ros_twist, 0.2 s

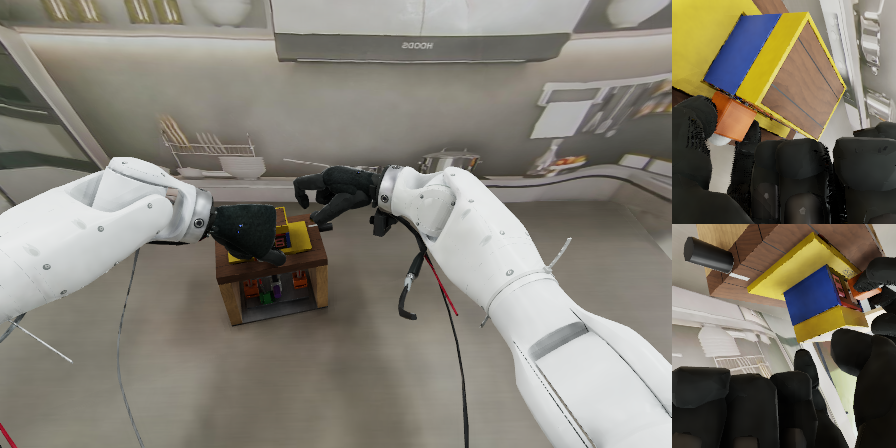R 601 50 240, -37 74 -56, -87 -48 -5, 19, tips -17 -134 176, -17 -166 176, -15 -132 119, 0 -126 108, 13 -127 98. L 548 133 182, 23 10 -97, 31 -95 -2, 24, tips -10 139 188, -9 172 182, -9 142 118, 2 139 106, 16 129 87. Camera 96 -6 694, 72 1 -69, 3 -100 1

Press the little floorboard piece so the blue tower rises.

right_twist: {linear: {x: 0.000, y: 0.000, z: 0.000}, angular: {x: 0.00, y: 0.00, z: 0.00}}
right_gripper: {position: 0.019}
right_thumb: {thumb_x: 0.000, thumb_y: 0.000, thumb_z: 0.000}
right_index: {index_x: 0.000, index_y: 0.000, index_z: 0.000}
right_middle: {middle_x: 0.000, middle_y: 0.000, middle_z: 0.000}
right_ring: {ring_x: 0.000, ring_y: 0.000, ring_z: 0.000}
right_little: {little_x: 0.000, little_y: 0.000, little_z: 0.000}
left_twist: {linear: {x: 0.011, y: 0.004, z: 0.000}, angular: {x: 0.00, y: 0.00, z: 0.00}}
left_gripper: {position: 0.016}
left_thumb: {thumb_x: 0.000, thumb_y: 0.000, thumb_z: 0.000}
left_index: {index_x: 0.000, index_y: 0.000, index_z: 0.000}
left_middle: {middle_x: 0.000, middle_y: 0.000, middle_z: 0.000}
left_ring: {ring_x: 0.000, ring_y: 0.000, ring_z: 0.000}
left_little: {little_x: 0.000, little_y: 0.000, little_z: 0.000}
